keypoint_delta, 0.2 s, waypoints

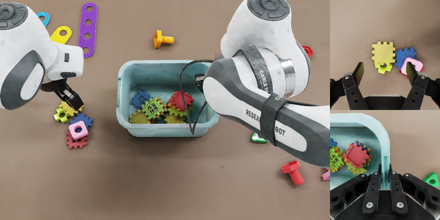R 130 756 350, -12 99 -1, 99 12 0, 14. L -256 783 353, 1 100 1, 74 -1 -67, 77. Camera 856, 1 93 38, 100 -1 0

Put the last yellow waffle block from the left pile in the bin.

R500500500514502500486499500 L501524497492504501487495508
